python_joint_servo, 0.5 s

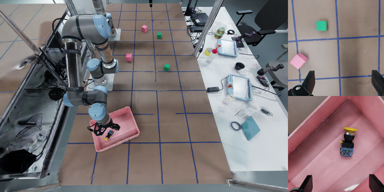R joints 7 -78 106 -118 -89 25, 194 -880 147, -1 1 -100, -94 33 1, 88. L joints -89 -87 -87 -89 89 3, 499 247 406, 11 -2 -99, -3 -100 1, 87. Camera 429 -1117 1012, 0 49 -87, 100 0 0
right.servo_j([0.117, -1.364, 1.856, -2.062, -1.554, 0.445])
right.gripper.move(0.088)
left.servo_j([-1.549, -1.510, -1.511, -1.560, 1.553, 0.057])
left.gripper.move(0.087)

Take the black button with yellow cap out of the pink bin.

right.servo_j([0.042, -1.349, 1.870, -2.095, -1.551, 0.479])
